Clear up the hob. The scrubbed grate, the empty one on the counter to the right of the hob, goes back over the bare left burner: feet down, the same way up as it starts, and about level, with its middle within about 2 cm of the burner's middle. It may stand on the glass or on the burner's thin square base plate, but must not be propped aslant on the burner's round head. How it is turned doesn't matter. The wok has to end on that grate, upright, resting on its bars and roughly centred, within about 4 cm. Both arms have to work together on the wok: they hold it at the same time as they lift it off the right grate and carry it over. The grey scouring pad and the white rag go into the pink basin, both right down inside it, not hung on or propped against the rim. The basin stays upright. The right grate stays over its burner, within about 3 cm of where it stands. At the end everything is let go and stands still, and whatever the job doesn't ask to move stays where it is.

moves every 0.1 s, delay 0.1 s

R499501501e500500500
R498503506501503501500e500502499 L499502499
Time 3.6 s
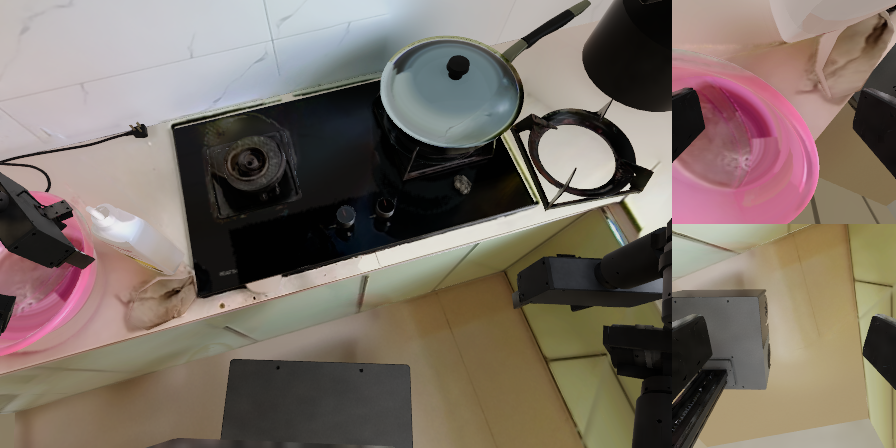C567 R582665284498600498600502495087e621638261 L379664310501600498572498431086e347635278

R497505512503506502500e500504498 L498502499
R496508518504508502500e499506497 L499501499
R496511524505510502500e499507496
R498514529506512502500e499508495 L499501499
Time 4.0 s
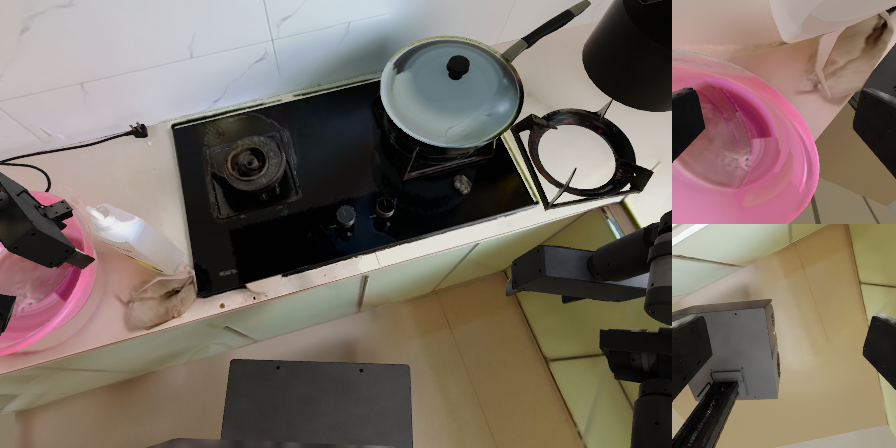C567 R581668292495600504598506483087e620640260 L379664310501600498572498431086e347635278

R500515534508513502500e499510494
R504517537509514501500e499511493
R509518541510515499500e498511492
R514518543512514498500e498512492
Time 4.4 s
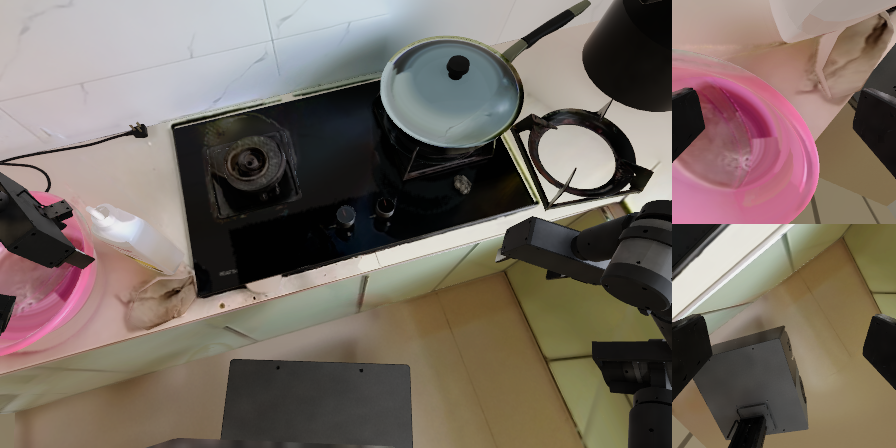C567 R583676308497598518592510463087e619644257 L379664310501600498572498431086e347635278

R520517544513513496500e498513490
R525516542513513494500e498512490
R528515540514511493500e499512489
R530512538514509491500e498512489
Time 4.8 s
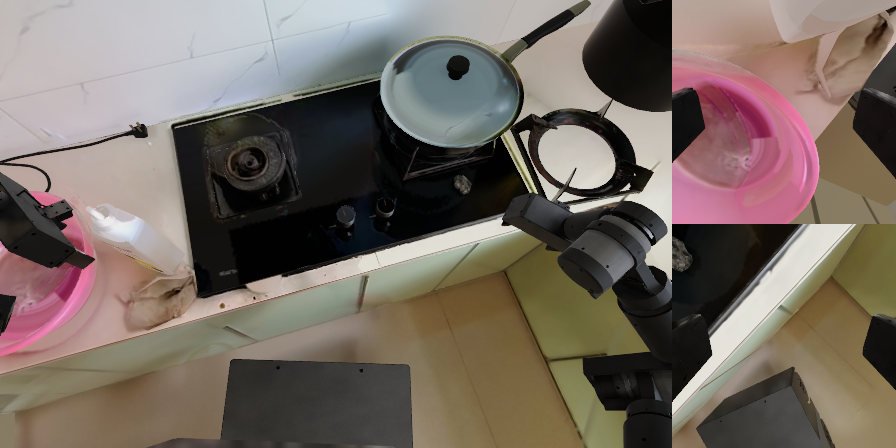C567 R593683326510592537584512448087e618650253 L379664310501600498572498431086e347635278

R532508535514507490500e498512489
R531505531514505489500e498511489
R529503527513504488500e498510490
R526500523511502488500e498509490
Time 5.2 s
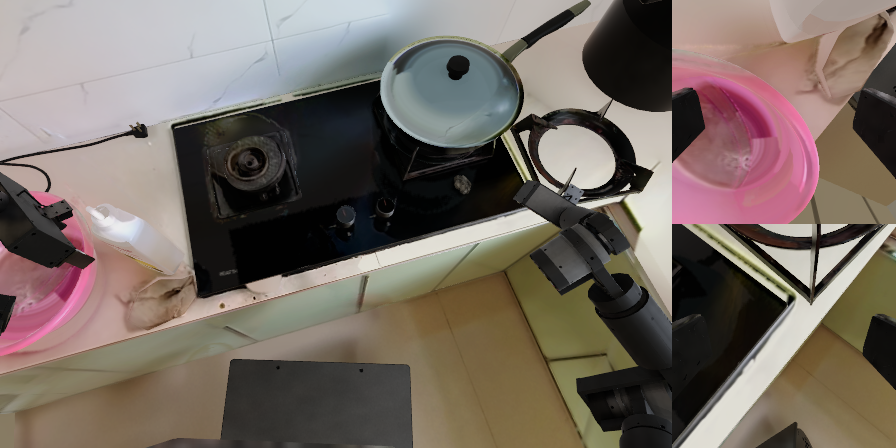C567 R607686340528580553581509442087e617654248 L379664310501600498572498431086e347635278

R522498519510500488500e498508491
R518497517509499489500e499507491
R514495513507499490500e499505493
R510496510506499492500e499504495
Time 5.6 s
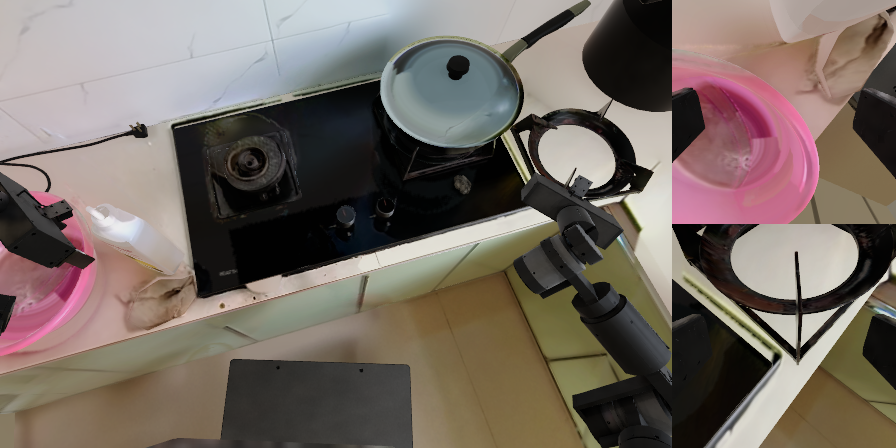C567 R615685347541567562582504443087e617658245 L379664310501600498572498431086e347635278

R507497507504499494500e500503495
R504497504502499496500e500502497
R502498502e500501498
hold
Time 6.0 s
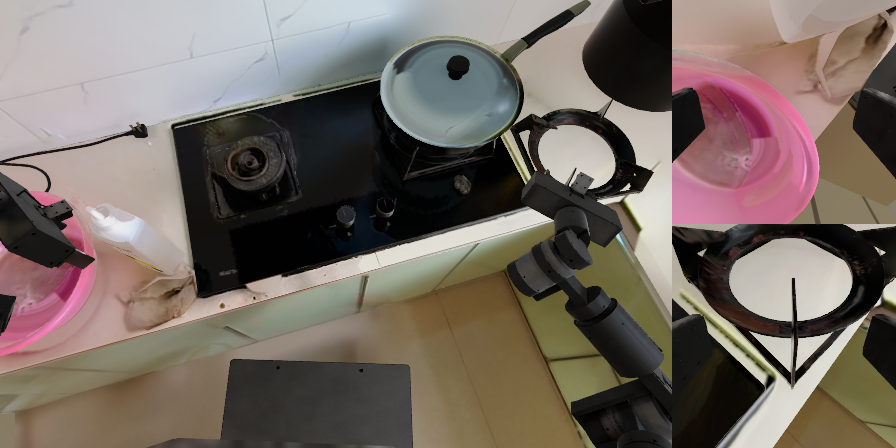C567 R616684348543562565583501444087e616659244 L379664310501600498572498431086e347635278

hold
hold
hold
R503503503500500499460
R507507507500500500460
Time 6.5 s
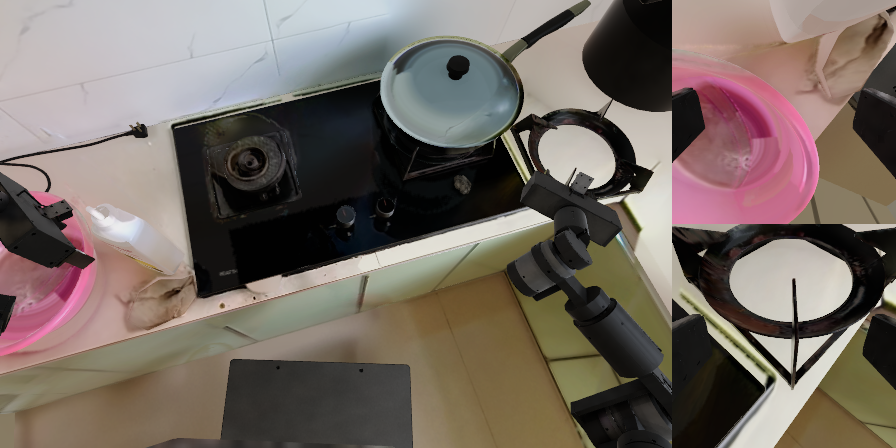C567 R617685349544562565583500444064e616659244 L379664310501600498572498431086e347635278

R508508508500500500460
R507508508500500500468
R507508508500500500486
R505504505
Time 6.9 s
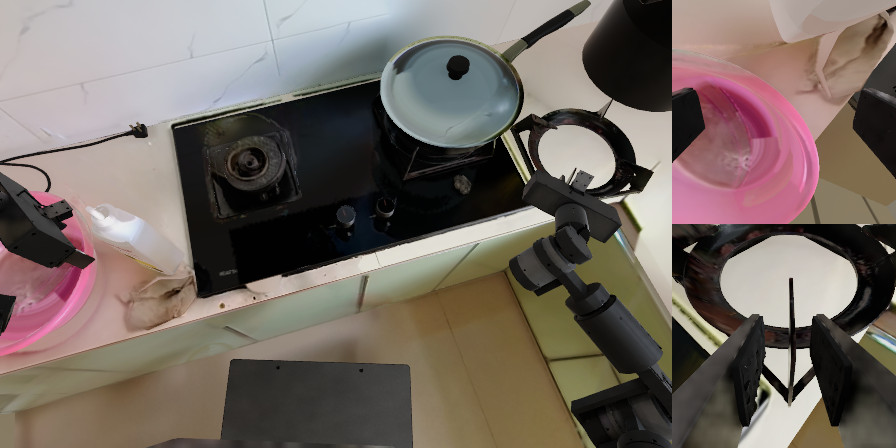C567 R620689352544562565583500444022e616658244 L379664310501600498572498431086e347635278

R505504504
R507507507
R507507507
R506506506
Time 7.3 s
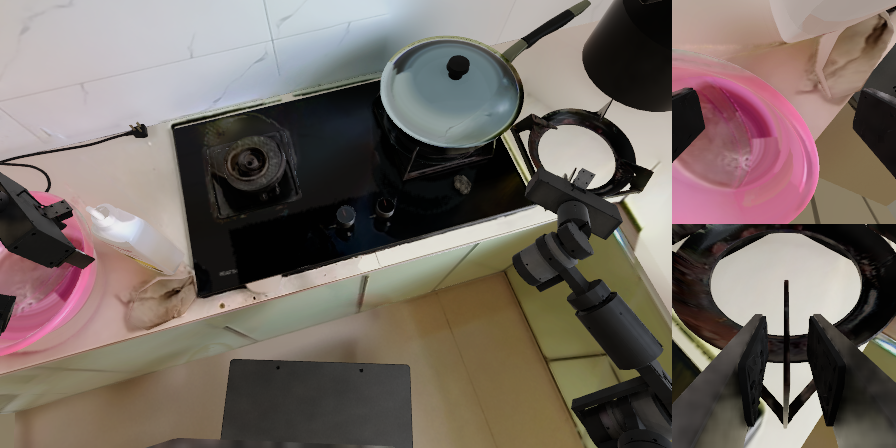C567 R623691355544562565583500444021e616658244 L379664310501600498572498431086e347635278

R505506506
R505505506
R503503504
R501501501500500500480
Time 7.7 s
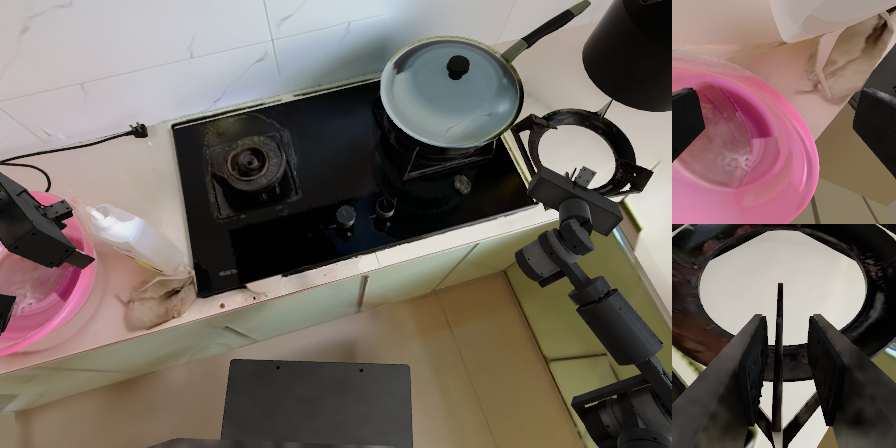C567 R625693357544562565583500444021e616658245 L379664310501600498572498431086e347635278

R500500500500500500480
hold
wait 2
R501494500
R501488500
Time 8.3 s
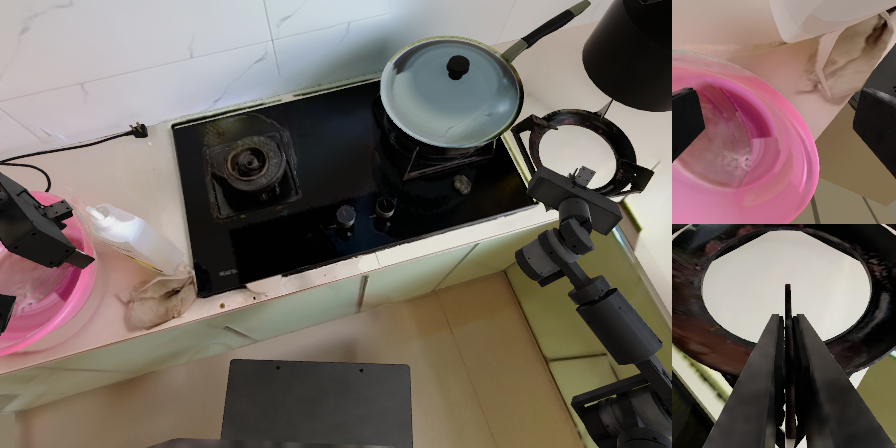C567 R625693357544562565583500444003e616658245 L379664310501600498572498431086e347635278

R500486500
R500485501
R500484502
R500488501
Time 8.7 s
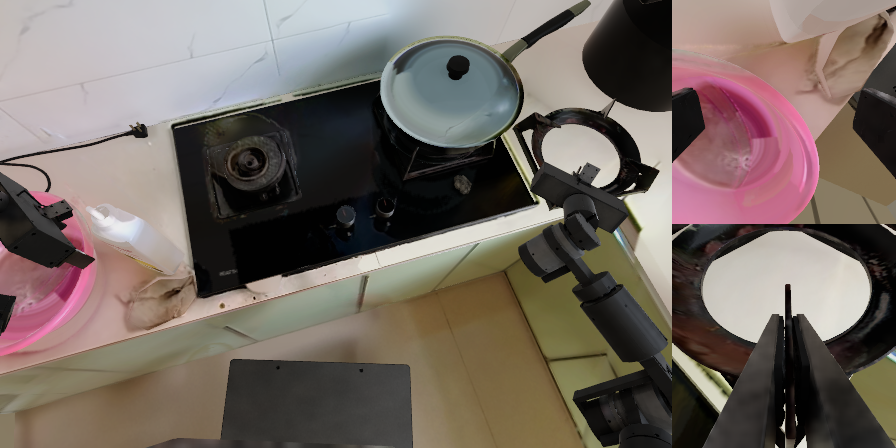C567 R625688356544563564583500444003e617656246 L379664310501600498572498431086e347635278

R500494501
R500497501
R501498501
R501498501
R500498501
R500498501
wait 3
R499495500e499500501
R497482500501500499498e496501503
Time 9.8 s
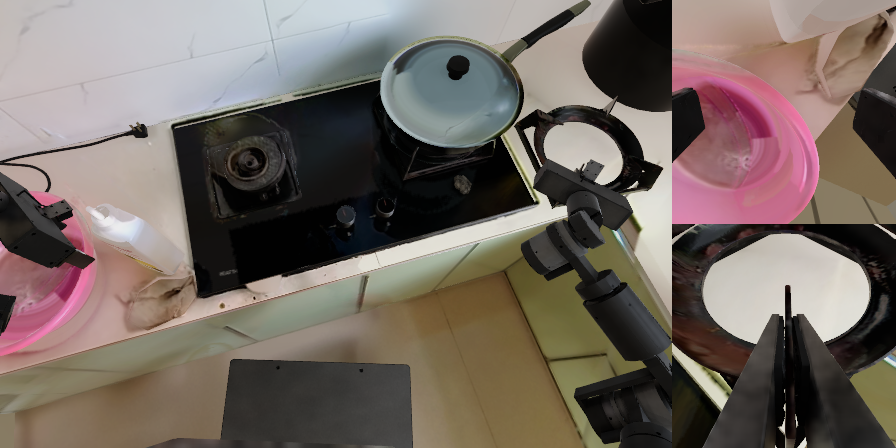C567 R625686356544563564583500444003e616656248 L379664310501600498572498431086e347635278

R495466499502499498498e493501507
R495452495e490501510
R496444489502500499498e486501513
R498442482e483501514
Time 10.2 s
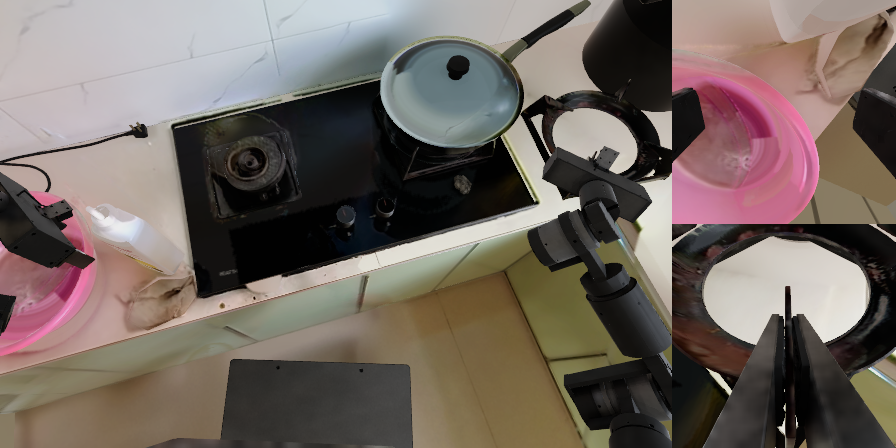C567 R623667354545560566583498445003e612656251 L379664310501600498572498431086e347635278

R501444473e482501516
R503451466500499502498e480500516
R503461462499499504498e479499516
R502474459498499505498e479498516
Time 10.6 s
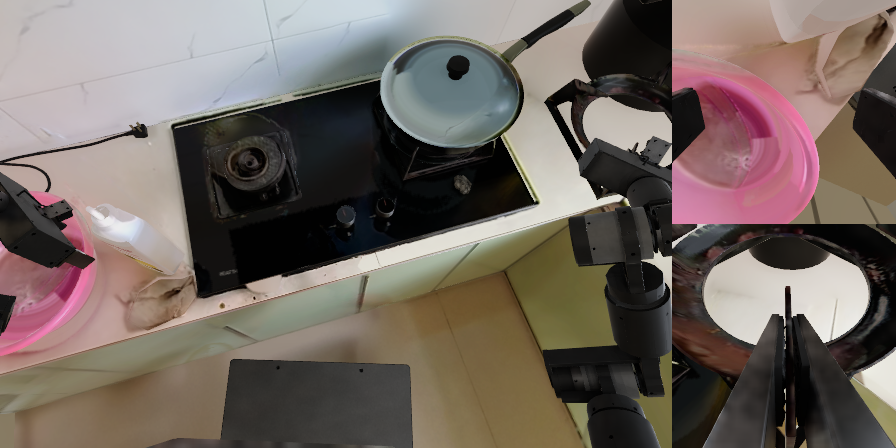C567 R624645339543562566584499445003e605656258 L379664310501600498572498431086e347635278

R500484459498498506498e480498514
R498493463498497507498e482497512
R496499470498496506498e484497510
R496502478498497505498e488497508
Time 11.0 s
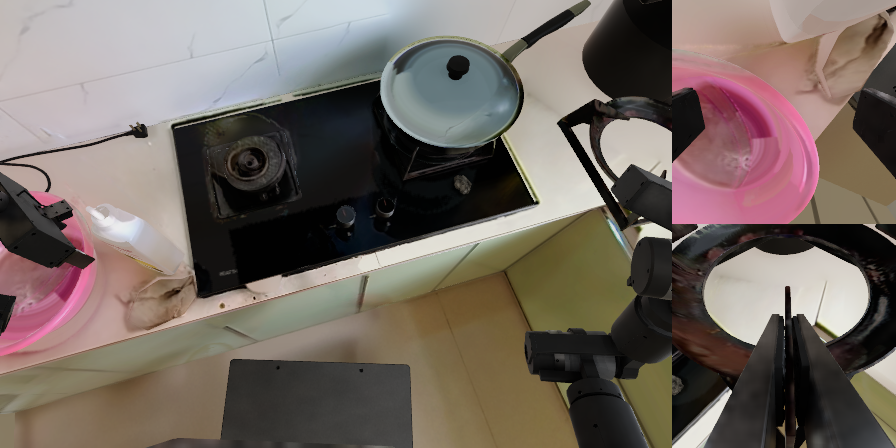C567 R624641323535567565586505449003e598656263 L379664310501600498572498431086e347635278

R496501488499498503498e493498505
R498500496e498499502
hold
hold
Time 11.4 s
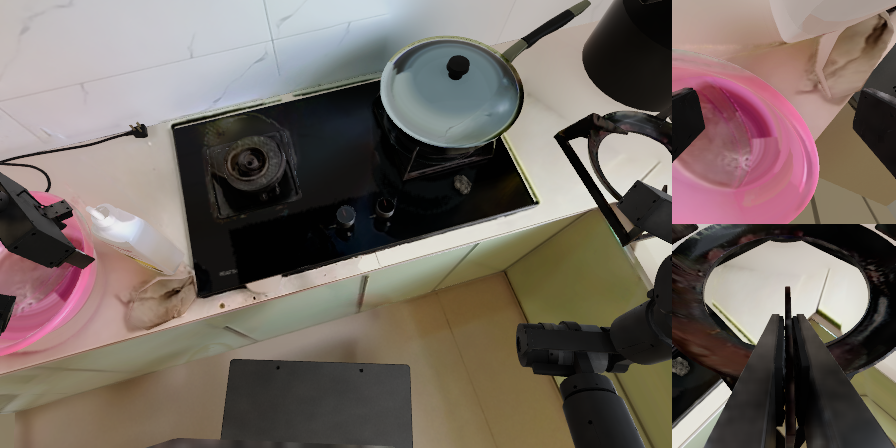C567 R623641320532569565586507450003e595655265 L379664310501600498572498431086e347635278

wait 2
R496498504500499499498e499499501
R489493514501496498498e498498502
R477487527504492496498e496496504
R463482539506489494498e494496505
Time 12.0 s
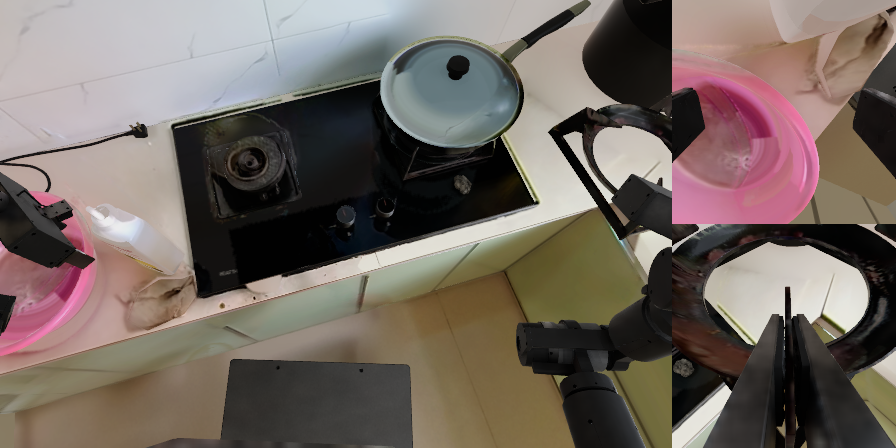C567 R618638326530566569589505455003e594654266 L379664310501600498572498431086e347635278

R449479547506486493498e492493507
R433479552507482492498e490491508
R417482552508479492498e488491508
R402487548507478493498e486490509
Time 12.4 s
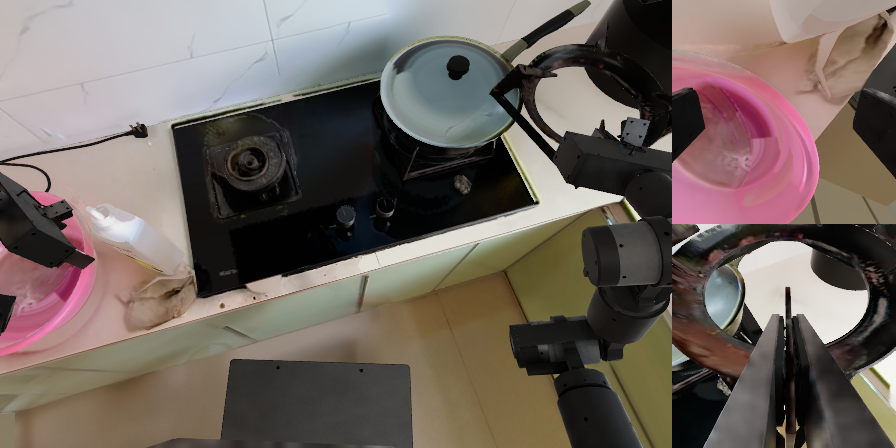C567 R590630349518555581598497481003e590651269 L379664310501600498572498431086e347635278

R389494542506476495498e485488510
R382503532505475496498e484488510
R378513520503476497498e482488509
R380523509501477499498e481488508
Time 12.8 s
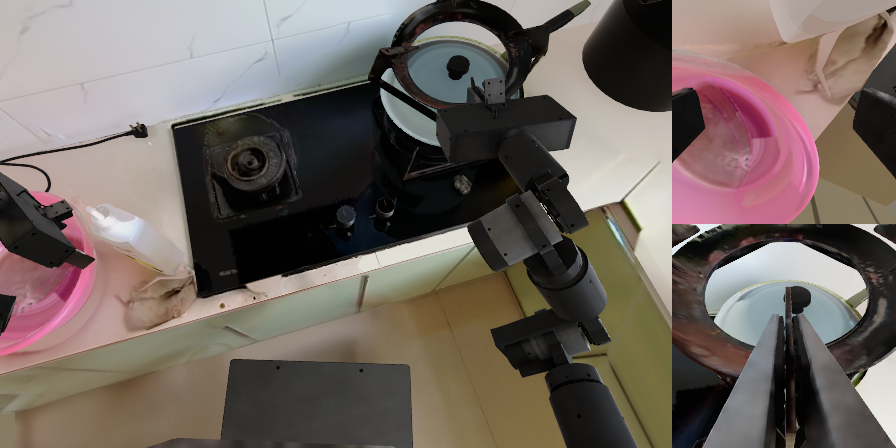C567 R540632365490549586598491517003e583646273 L379664310501600498572498431086e347635278

R386531499500477500498e482488507
R395537491499479500498e482489506
R408542485497482500498e481489505
R422543481496484501498e482490504
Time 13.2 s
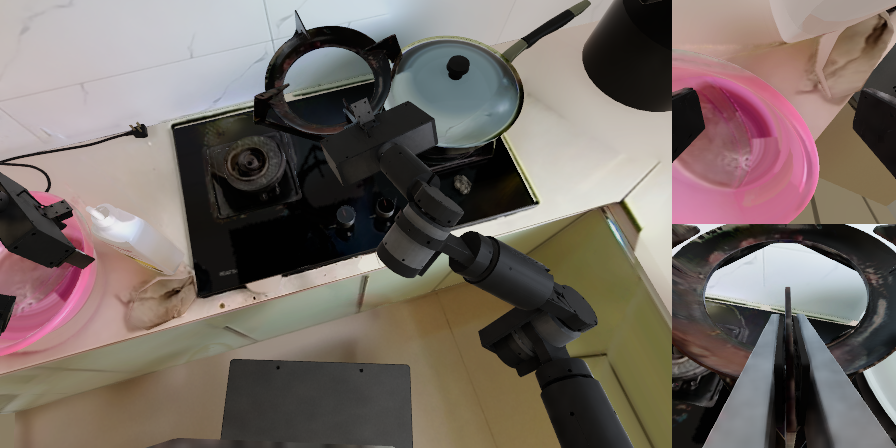C567 R493648363463551578588492547003e576641276 L379664310501600498572498431086e347635278

R435541481495487502498e484491503
R448537482495490501498e485492503
R460531485496492501498e487493502
R470525489497494501498e490495501
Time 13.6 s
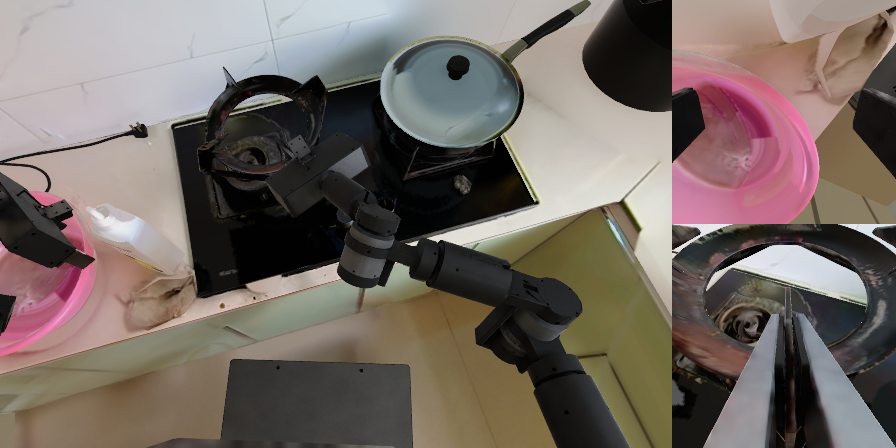C567 R470665356450555567579498561003e570638278 L379664310501600498572498431086e347635278

R480518492498496501498e493497501
R490509495e497499500
R497503498e499499500
hold
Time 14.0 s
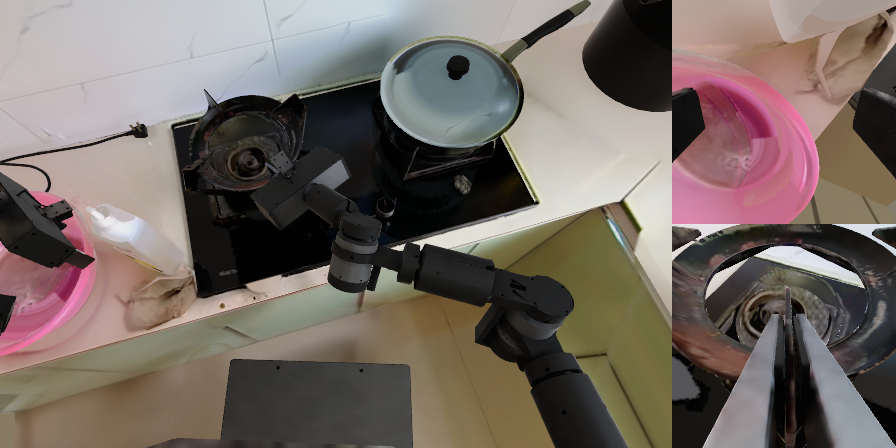C567 R464670354447556564577500564003e567637278 L379664310501600498572498431086e347635278

hold
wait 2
R499505500500500501498
R499511500501499501498
R499514500501500501498
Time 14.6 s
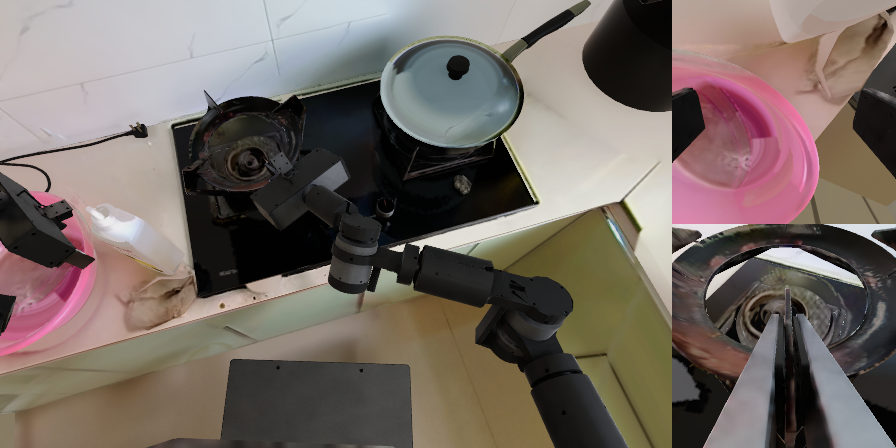C567 R464672354446555564576500565003e567639277 L379664310501600498572498431086e347635278

R499514500501500502498e497522488
R499510499e497520489
R500512498
R500513500
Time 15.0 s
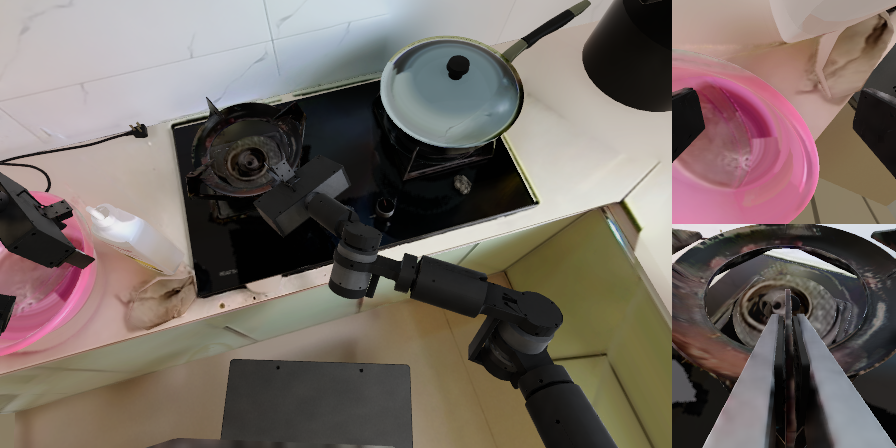C567 R464677354445553564576501565003e566645274 L379664310501600498572498431086e347635278

R500514500
R500514500
R500514500
R500514499
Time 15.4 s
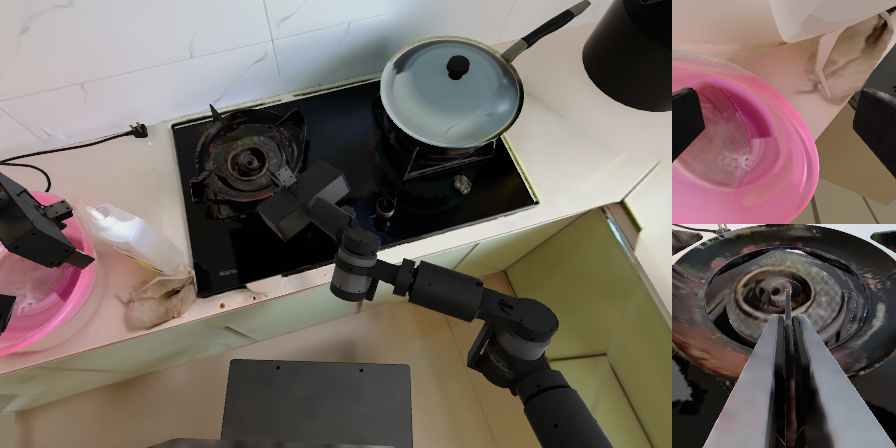C567 R464683354445553565576501565003e566647272 L379664310501600498572498431086e347635278

R499514499
R499509500
R500506500
R500507499
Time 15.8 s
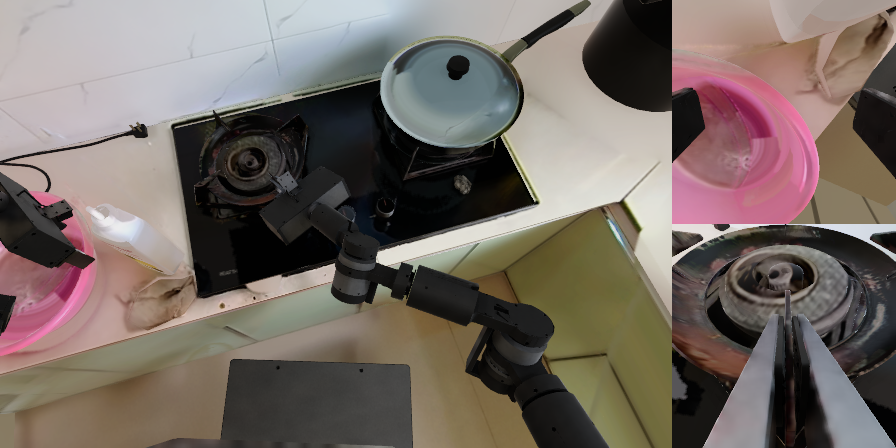C567 R464687354445553565576501565003e565649271 L379664310501600498572498431086e347635278

R500508499
R499507500
R500505500500500500524
R501502499500501500524
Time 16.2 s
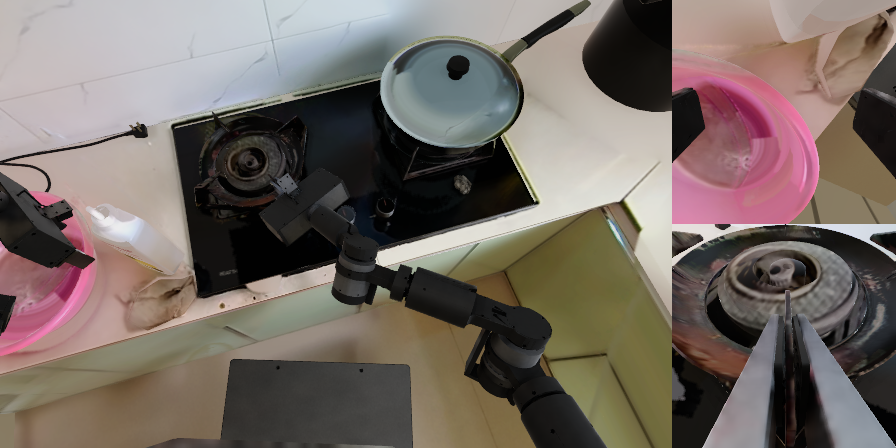C567 R463689354444552565576500565018e565650270 L379664310501600498572498431086e347635278

R501502500500501500508
R501502500
hold
hold
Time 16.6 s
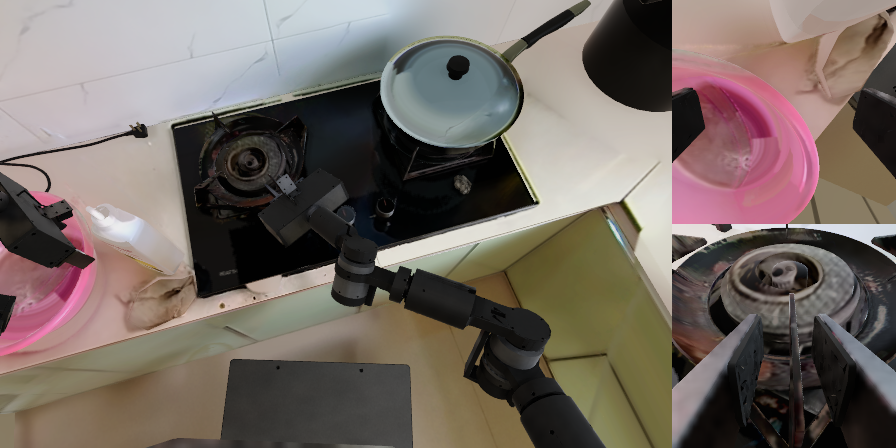C567 R463688354444551565576500565026e565650270 L379664310501600498572498431086e347635278

R502496498500500499539
R503490497500500500539
R503487497500500500515
R504487497
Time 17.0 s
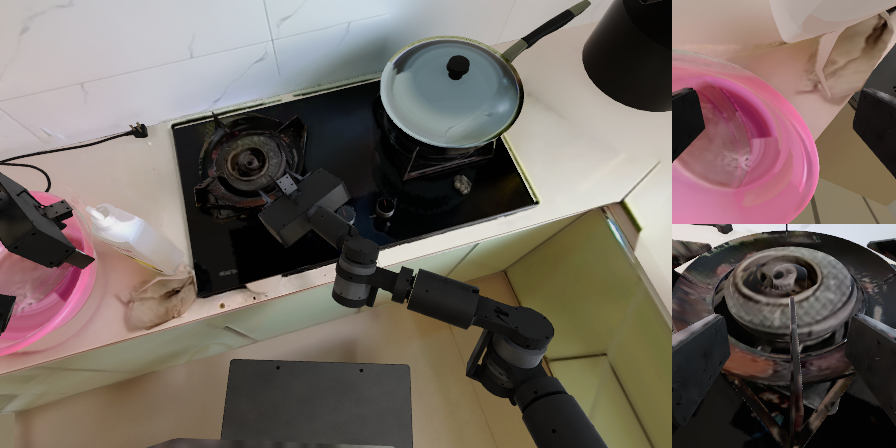C567 R464685353444552565576501565065e566650270 L379664310501600498572498431086e347635278

R503490498
R503491498
R503488497
R503487497
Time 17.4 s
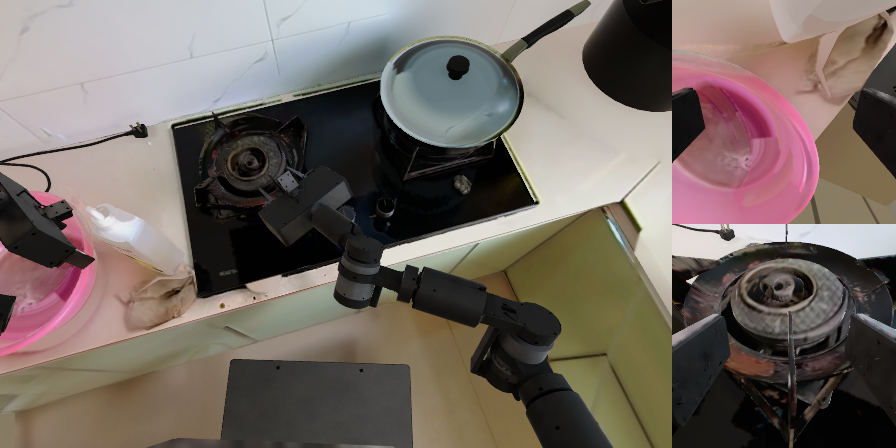C567 R465680351444552565576501565065e568648271 L379664310501600498572498431086e347635278

R504488497
R503491497
R501496499
hold
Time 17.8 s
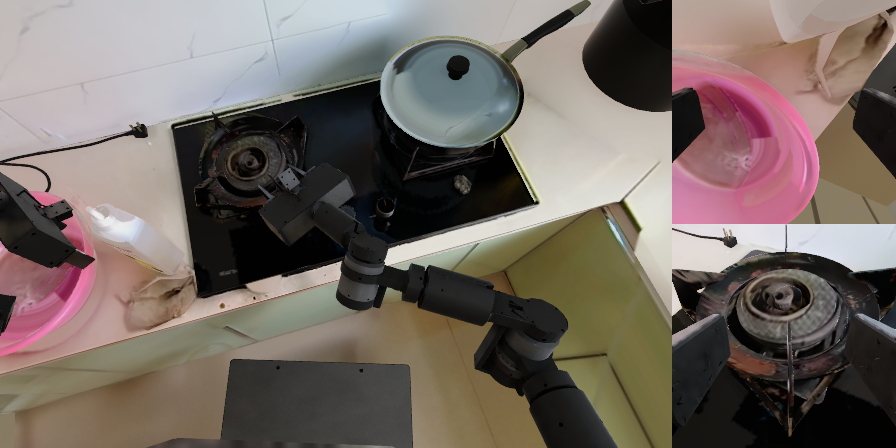C567 R466677350444552565576501565065e570647272 L379664310501600498572498431086e347635278

hold
hold
R506500498498501500500e504501500
R521500493493502500500e514505498
R538499487489503500500e525509495
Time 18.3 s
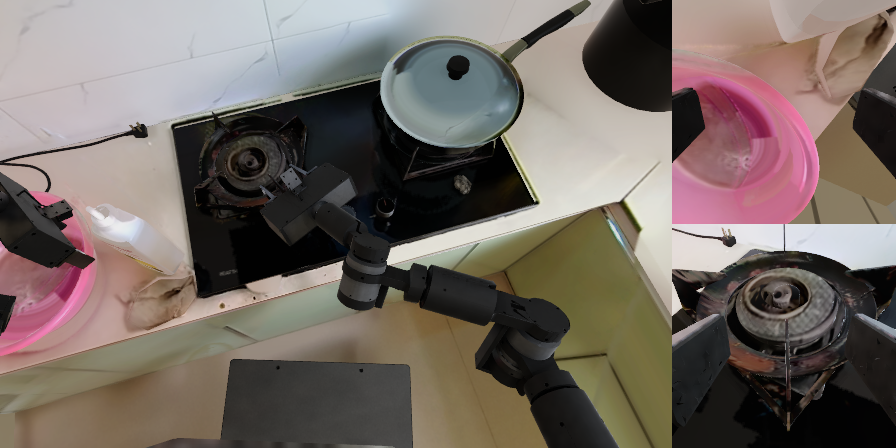C567 R470676349445555563577503564065e573648272 L379664310501600498572498431086e347635278

R548498479487503500500e531510493
R549495473488501499500e532510492
R544494474491499498500e527508492
R528496483494499499500e516505494
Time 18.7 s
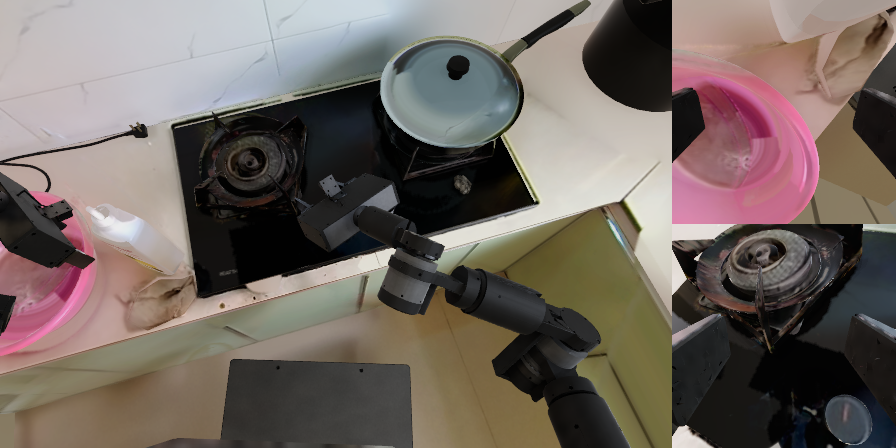C567 R489674338447565554578513561065e583652269 L379664310501600498572498431086e347635278

R510499494e506502498
hold
hold
hold
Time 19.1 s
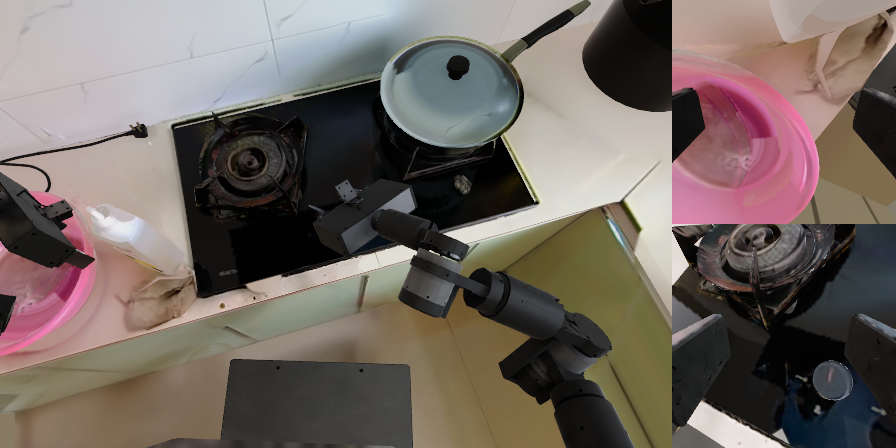C567 R492674336447567552578515561065e589653266 L379664310501600498572498431086e347635278

hold
R521507511500503498500e509501497
R575522537498510494500e530505489
R635537554496518490500e550507478
R668542547495522487500e559505470
R599524521496512493500e533501482
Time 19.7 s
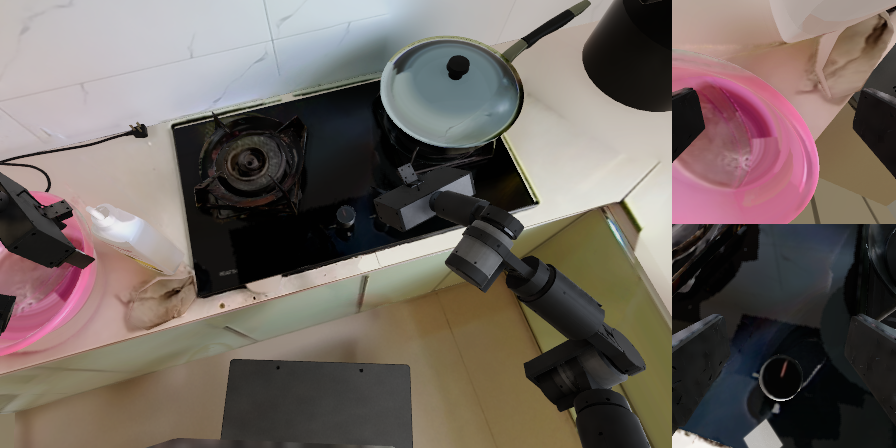C567 R543687353469575558591505541065e602654260 L379664310501600498572498431086e347635278

R583515508497509495500e526500483
R584514506498509494500e526499482
R545507502499506496500e513498491
R507501500
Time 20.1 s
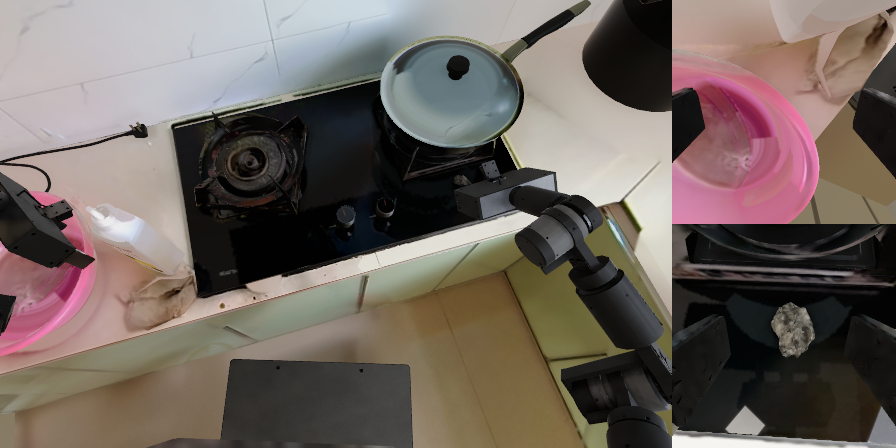C567 R571692355481579559595500531065e613655253 L379664310501600498572498431086e347635278

hold
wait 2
R499505503
R498510506
R498511507e505491505
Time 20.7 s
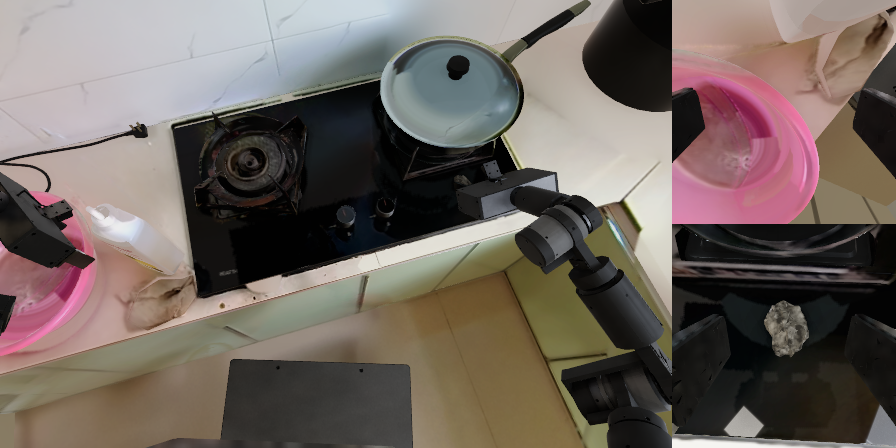C567 R570694356481579559595500531065e613654253 L379664310501600498572498431086e347635278

R498511508e508487506
R499510508
R498511507
R497510507
